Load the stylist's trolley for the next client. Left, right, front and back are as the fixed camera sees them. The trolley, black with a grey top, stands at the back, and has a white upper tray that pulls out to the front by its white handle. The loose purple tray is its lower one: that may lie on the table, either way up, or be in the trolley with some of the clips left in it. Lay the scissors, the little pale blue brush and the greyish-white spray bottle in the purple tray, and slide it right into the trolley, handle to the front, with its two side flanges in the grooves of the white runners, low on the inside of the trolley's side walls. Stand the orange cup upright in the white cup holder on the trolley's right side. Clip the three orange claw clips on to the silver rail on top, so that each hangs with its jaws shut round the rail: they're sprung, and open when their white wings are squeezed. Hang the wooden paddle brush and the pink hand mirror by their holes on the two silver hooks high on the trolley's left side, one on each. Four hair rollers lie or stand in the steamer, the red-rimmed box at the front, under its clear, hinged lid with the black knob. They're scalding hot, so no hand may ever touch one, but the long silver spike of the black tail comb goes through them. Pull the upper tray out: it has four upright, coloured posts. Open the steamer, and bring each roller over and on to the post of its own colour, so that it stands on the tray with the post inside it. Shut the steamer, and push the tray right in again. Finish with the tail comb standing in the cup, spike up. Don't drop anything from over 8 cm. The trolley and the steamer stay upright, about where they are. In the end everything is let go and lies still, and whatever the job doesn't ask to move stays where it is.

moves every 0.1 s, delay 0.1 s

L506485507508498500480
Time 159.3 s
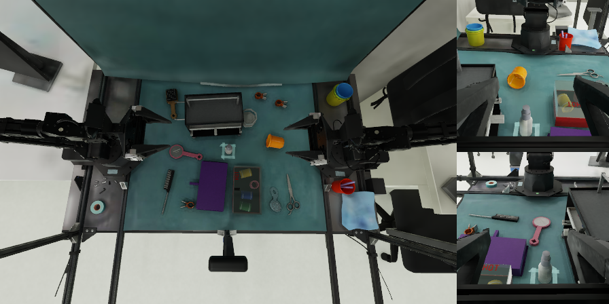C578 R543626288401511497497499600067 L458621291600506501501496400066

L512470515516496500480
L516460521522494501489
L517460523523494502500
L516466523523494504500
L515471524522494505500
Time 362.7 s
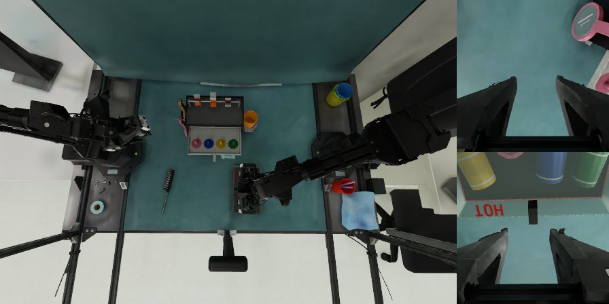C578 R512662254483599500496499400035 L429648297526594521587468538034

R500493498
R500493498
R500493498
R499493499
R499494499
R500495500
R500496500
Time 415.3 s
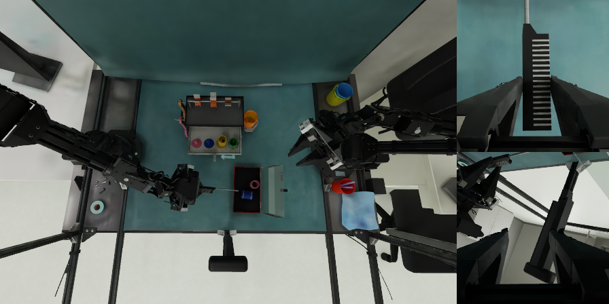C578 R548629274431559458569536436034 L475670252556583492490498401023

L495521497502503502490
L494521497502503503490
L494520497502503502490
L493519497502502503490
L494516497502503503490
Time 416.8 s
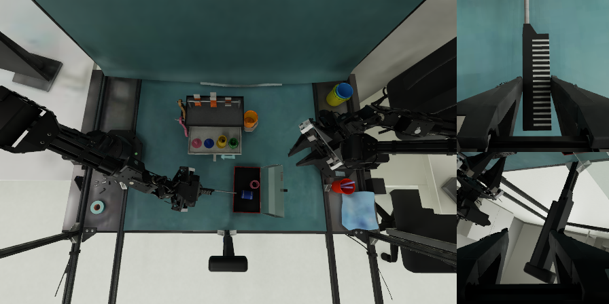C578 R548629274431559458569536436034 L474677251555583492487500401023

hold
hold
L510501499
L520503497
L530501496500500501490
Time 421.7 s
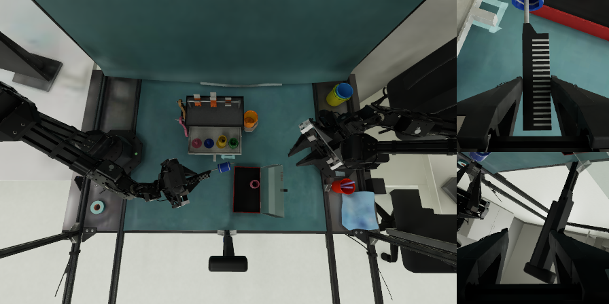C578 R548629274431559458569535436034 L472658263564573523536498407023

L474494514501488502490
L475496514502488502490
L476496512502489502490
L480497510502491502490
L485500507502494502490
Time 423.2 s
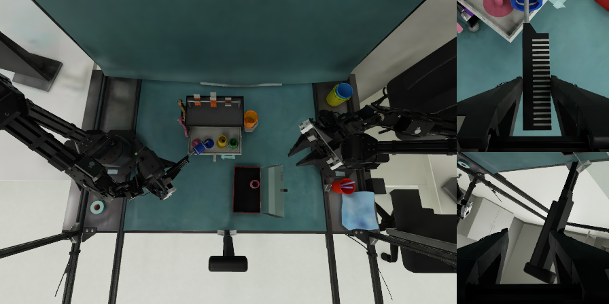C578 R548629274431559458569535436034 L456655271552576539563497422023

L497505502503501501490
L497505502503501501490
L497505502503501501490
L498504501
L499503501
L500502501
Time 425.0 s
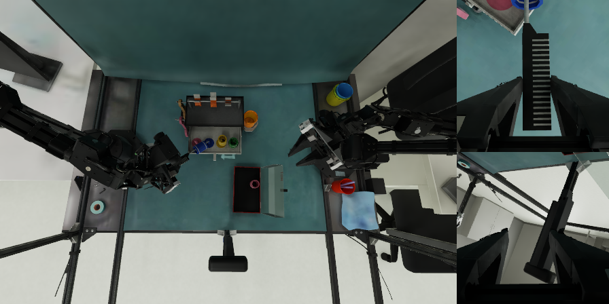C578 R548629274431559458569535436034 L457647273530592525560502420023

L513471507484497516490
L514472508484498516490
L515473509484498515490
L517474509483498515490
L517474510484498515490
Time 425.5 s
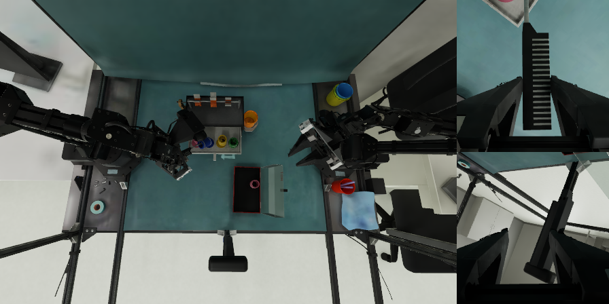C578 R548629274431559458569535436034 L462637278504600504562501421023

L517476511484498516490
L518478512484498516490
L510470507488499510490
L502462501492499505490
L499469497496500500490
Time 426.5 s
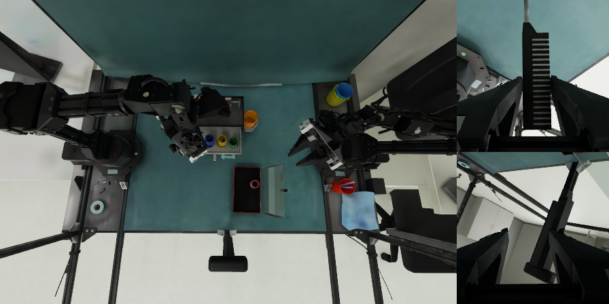C578 R548629274431559458569535436034 L467623282479596483563500422023

L502494499
L501496500
L500498501
L499497501
L499498501
L500498501
hold
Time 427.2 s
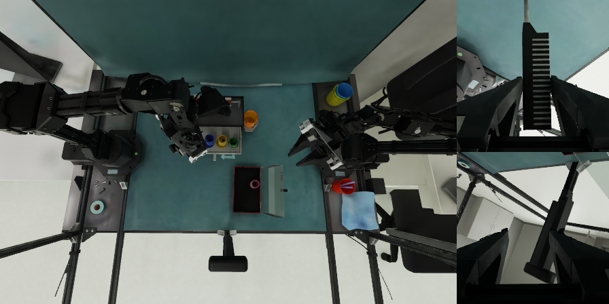C578 R548629274431559458569535436034 L467622281481596482563498422023

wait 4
R502513503 L511506492501507499490
R504527505 L521512484501515498490
R503526506 L521513483501514499490
R504528507 L522517478501516500490
R504533506 L526519477501518499490
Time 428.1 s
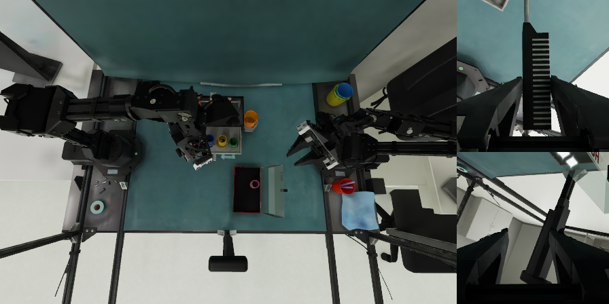C578 R549635275431559458569536437034 L473623278482597485553496415023

R504528506 L521517481501515500490
R502515503 L522516478501516499490
R501506501 L526518478501518499490
R501504500 L521516480501515499490
R501504500 L522517478502516499490
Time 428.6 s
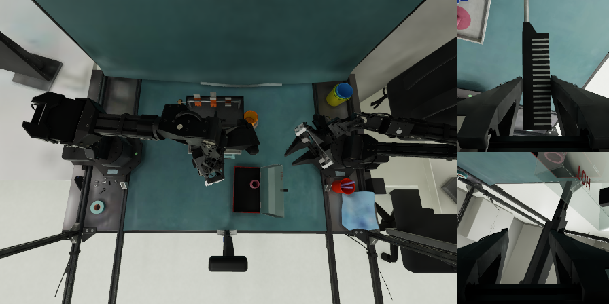C578 R550642276430558458568536436034 L483629270482598490531496405023

R500503501 L526518477502518499490
R500503501 L520516480501515500490
R501502500 L519516480501514500490
R501501500 L521516481501514499490
L521517481501513499490
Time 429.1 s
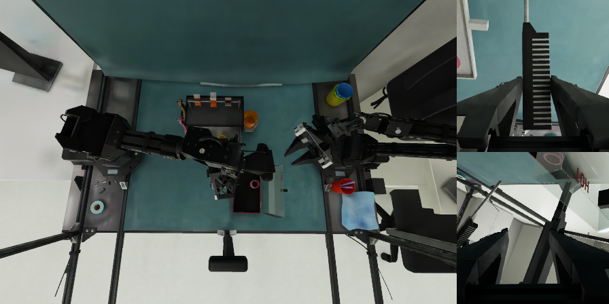C578 R550643276431558458569536436034 L493635263483598495509497400023

L514512484501510499490
L510511488501507500490
L510511491501504500490
L509512492501503501490
L507511492
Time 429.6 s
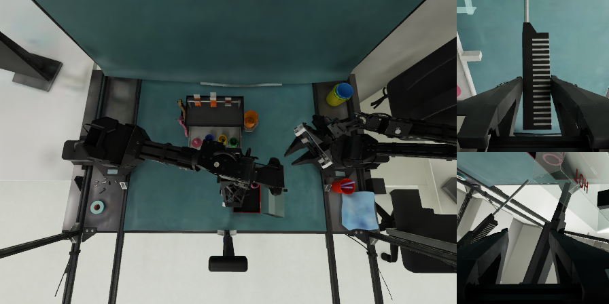C578 R550643276431559458569536436034 L500639259485599498499497400023

L505509492
L504508492500503500490
L504508492500503500490
L505508492500503500490
L504507493
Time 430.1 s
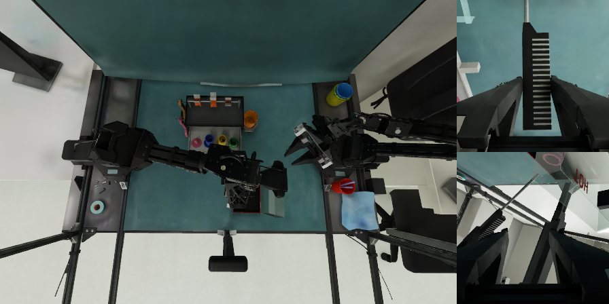C578 R550643276431559458569536436034 L503642258484599498498497400023

L501505493
L499503494
L499502495
L499502495
L498502494
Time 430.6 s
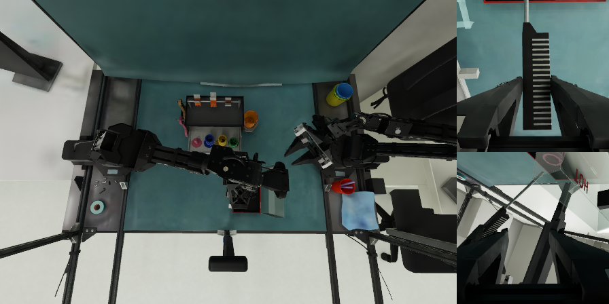C578 R550643276431559458569536436034 L504643258485599498497497400023

L499502495
L499501497
hold
hold
hold
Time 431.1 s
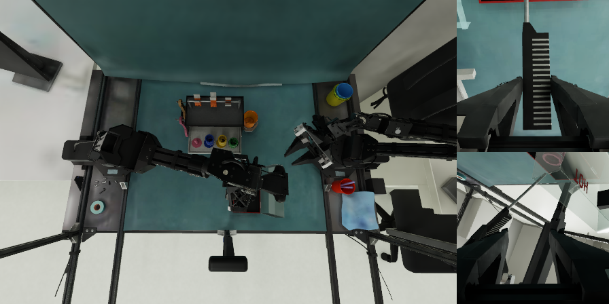C578 R550643276431559458569535436034 L504644256484599498495498400023

L502511501
L505523501500500501490
L506531501
L506533501
L503530501500500499490
L502526502500500498490
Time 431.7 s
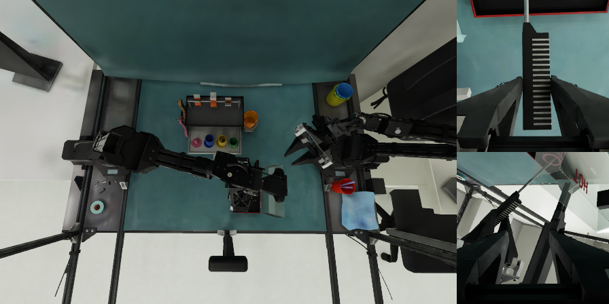C578 R550643276431559458569535437034 L506654256484599498495498400023

L496516502500500494490
L492504502500500490490
L489500502499500487490
L487502500499500486490
L487504499499500484490
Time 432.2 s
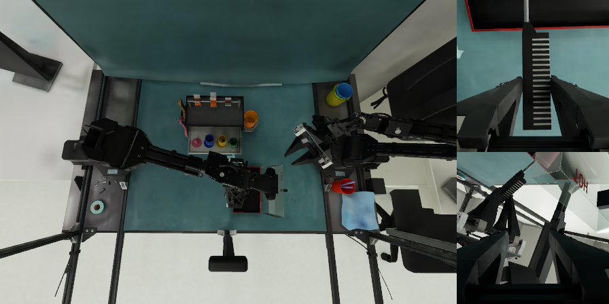C578 R550643276431559458569536437034 L504663257493600499495498400023

L486506499499500483490
L487508499499500482490
L487510500498499481490
L487513499498500479490
L487515500499500478490
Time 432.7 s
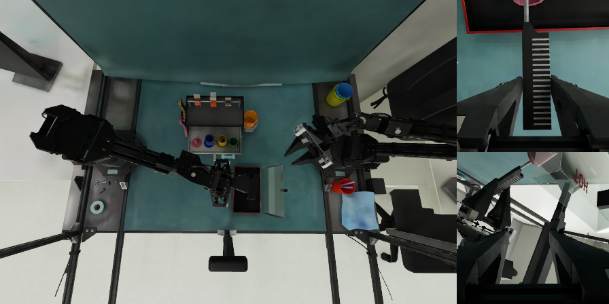C578 R550643276431559458569536437034 L498668257518598498495499400023

L491518499499500477490
L494519498499501478490
L496512498499501485490
L500510499499501487490
L502510500499501488490
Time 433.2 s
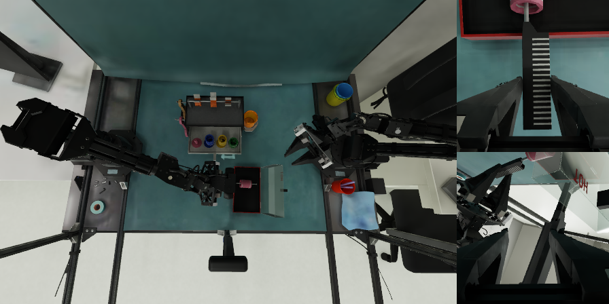C578 R550643276431559458569536437034 L496676257546589498495500400023

L503510499499502489490
L501508498500502492490
L501508498500502494490
L502510499500501495490
L503511499500501496490
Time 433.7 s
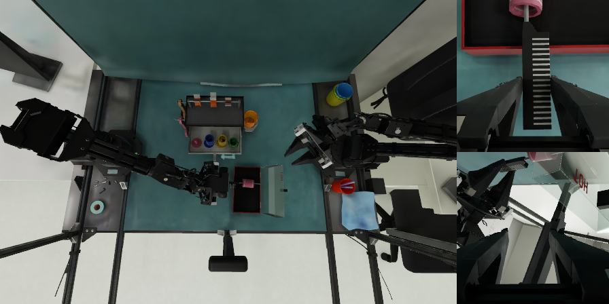C578 R550643276431559458569536436034 L498678257559581497496499400023

L502513499501502496490
L500511499501502498490
L498509499
L496508499
L495508500
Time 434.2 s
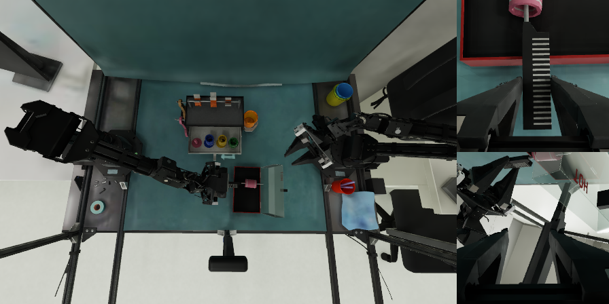C578 R550643276431559458569536436034 L500680257563577496495500400023

L496507499
L496507500
L497506500
L497504500
hold
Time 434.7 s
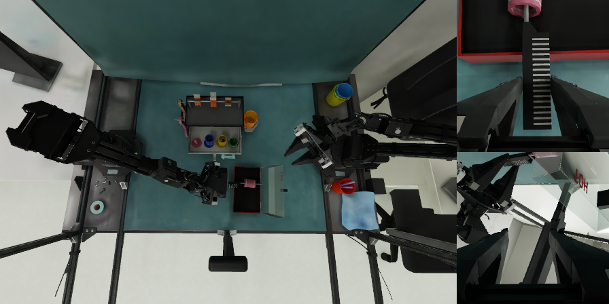C578 R550643276431559458569536436034 L499681257562578497495500400023

hold
hold
hold
hold
hold
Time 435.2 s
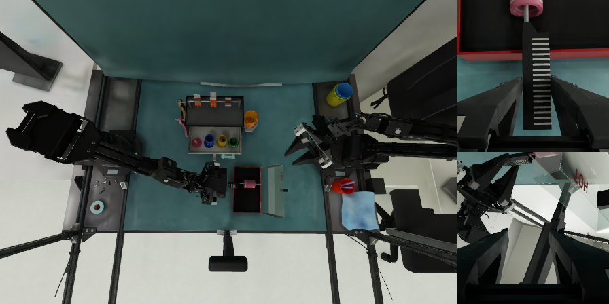C578 R550643276431559458569536436034 L499681257562578496495500400023

hold
L499485500500500496490
L498470501500499493490
L489455503499495492490
L479449506499491492490
L466452510499485495490
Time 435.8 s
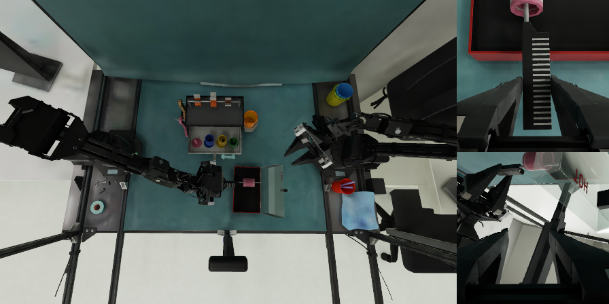C578 R550643276431559458569536437034 L496673258566575499499499400023

L458456512499482497490
L457466513498482498490
L461472512498484498490
L466478512498486499490
L466481512498486500490
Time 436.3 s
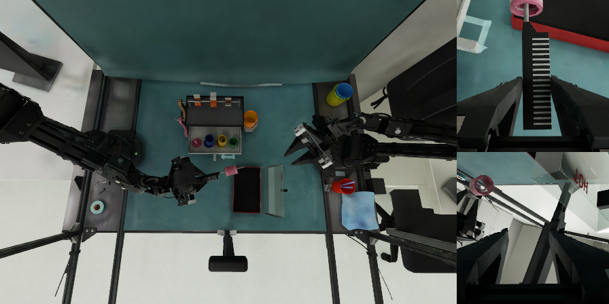C578 R550643276431559458569536437034 L479658262567573513524495403023

L464483512498486500490
L465485512499486500490
L464489511500487501490
L462492512501487502490
L462493512501487502490
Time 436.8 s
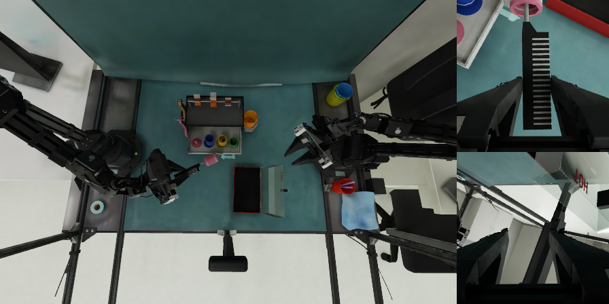C578 R550643276431559458569536437034 L463652266562574524544492411023

L465497512502488502490
L469500512504490503490
L474502510504492503490
L479502508504493502490
L487502506503496501490
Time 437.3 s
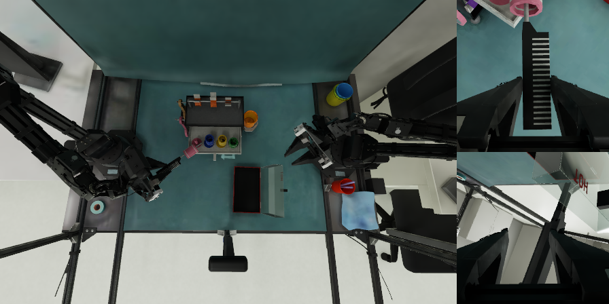C578 R550643276431559458569536437034 L448651269555576535558495419023

L492505505503498501490
L495507504502498501490
L496508503503499501490
L496509503503499501490
L496509503503499501490
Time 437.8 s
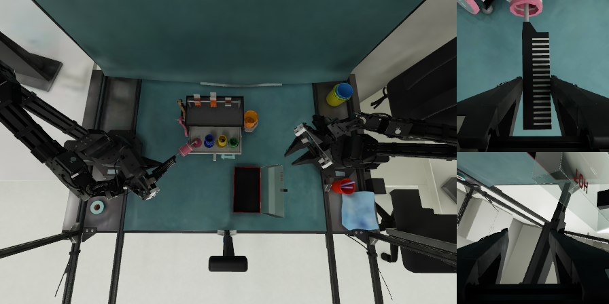C578 R550643276431559458569536437034 L445653270553577537561496421023

L497509504503499501490
L497509503503499501490
L498507503503500501490
L499504502503500501490
L500502501
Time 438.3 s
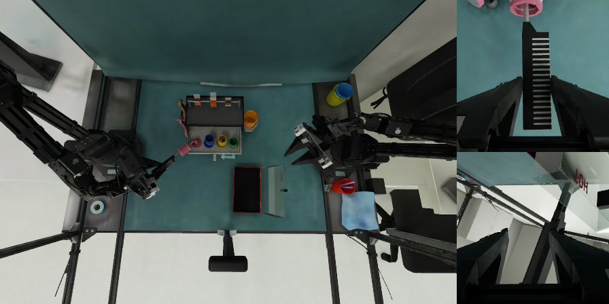C578 R550643276431559458569536437034 L443656271551577538562498422023

L501501502
L501501502
L501501502
hold
hold
hold
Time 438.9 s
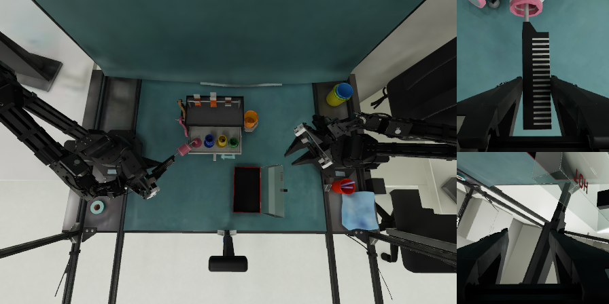C578 R550643276431559458569536437034 L443657271551576540562499422023

hold
hold
L502491502495500506490
L503483504490499512490
L507475506486497515490
L507473506484497516490
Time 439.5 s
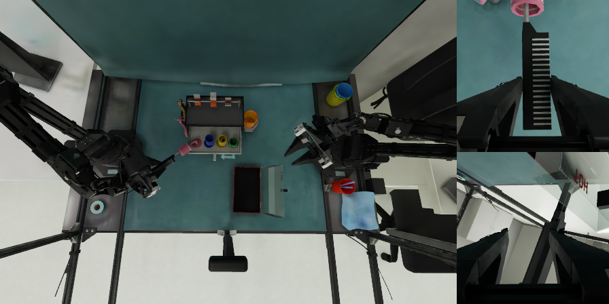C578 R550643276431559458569536437034 L443654272543583535560502420023

L508472505483498516490
L509471505483497516490
L510471506483497515490
L511473506483498516490
L513473506484498516490
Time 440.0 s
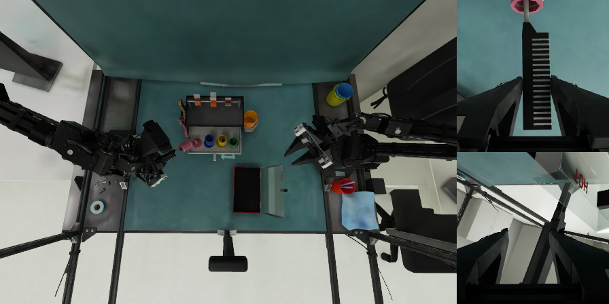C578 R550643276431559458569536437034 L446643276518597516561501421023

L514473506484497516490
L515474507484498516490
L515475509483498515490
L516476510483498515490
L517477510484498515490
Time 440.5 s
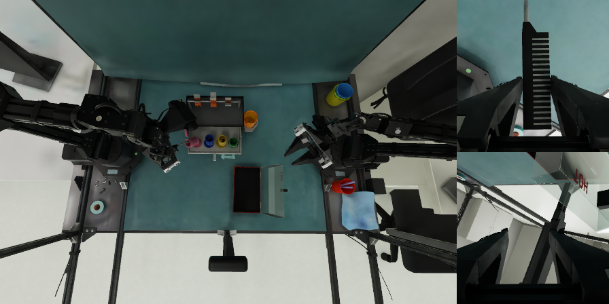C578 R550643276431559458569536437034 L452633280491599494562501422023

L511470505488499510490
L504464500492500506490
L500472497495500501490
L500485497496500499490
L501492498498500498490
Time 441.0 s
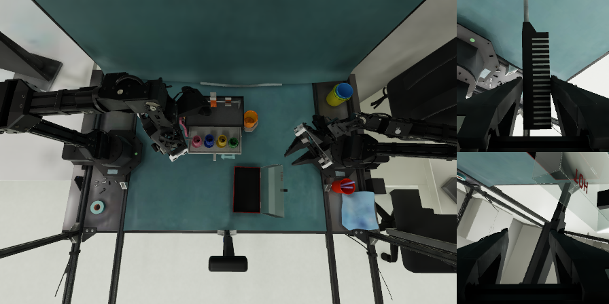C578 R550643276431559458569536437034 L455623282477596482563500422023

L501494499
L501495500
L501495499498499498490
L501496500
L501497499
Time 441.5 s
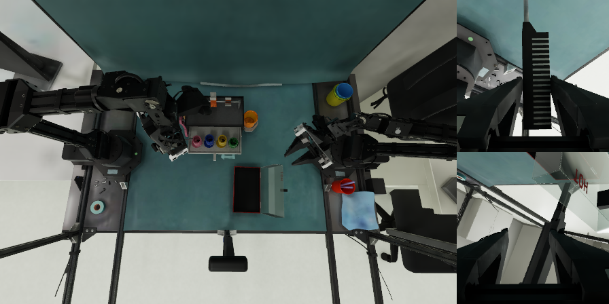C578 R550643276431559458569536437034 L455622282478596481563499422023

L500497499
L499498500
hold
hold
hold
hold
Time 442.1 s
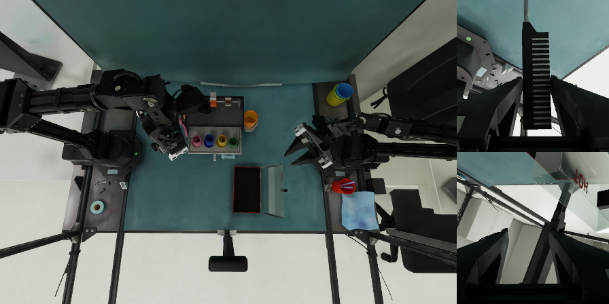C578 R550643276431559458569536437034 L455621282478596480563498422023

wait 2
L501497485503499497490
L502494471506498495490
L503492459508499493490
L502494467506500494490
L502501469507499493490
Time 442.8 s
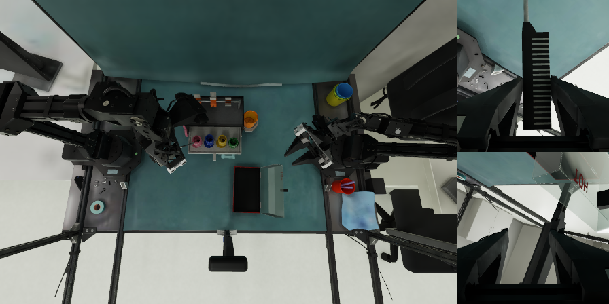C578 R550643276431559458569536436034 L456619273484598485566499425023

L503506467510497492490
L503509463511497491490
L502518463512498491490
L503527468513497490490
L503528474512497492490
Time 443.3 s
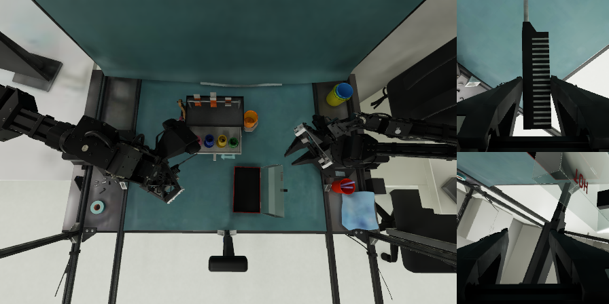C578 R550643276431559458569536436034 L458622259498600499571500430023

L503532477512497492490
L504538480514496492490
L504538481513497492490
L502540480513498492490
L503541482514498491490
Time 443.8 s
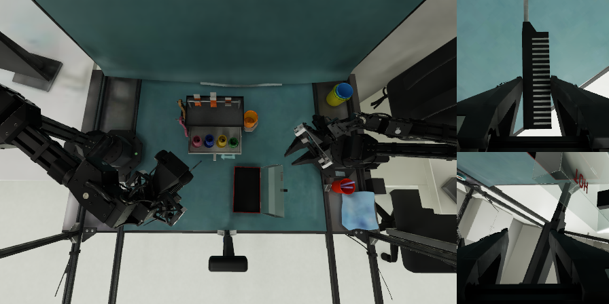C578 R550643276431559458569536436034 L460634249512598515577501436023

L502541484515498492490
L503543488514498492490
L502545491513498493490
L502546493513498492490
L501534496510499495490
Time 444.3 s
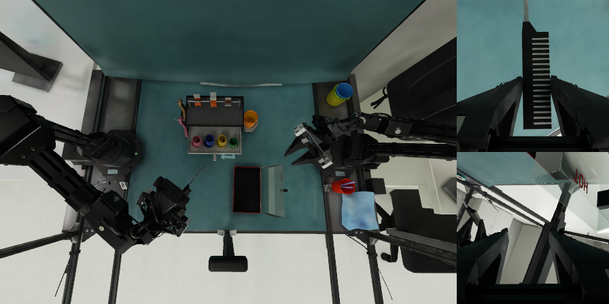C578 R550643276431559458569536436034 L462650243523592533582500442023

L500534500510500495490
L501539504510499495490
L500546506511499495490
L498535504509501497490
L498535506508501497490
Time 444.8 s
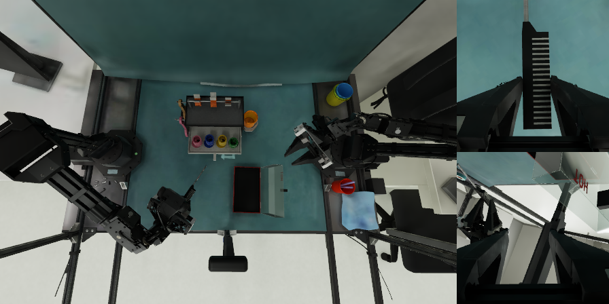C578 R550643276431559458569536436034 L463666243528585544584499447023

L499539508508500496490
L498541509508500497490
L497537509507501498490
L497532508506502499490
L497528506505502499490
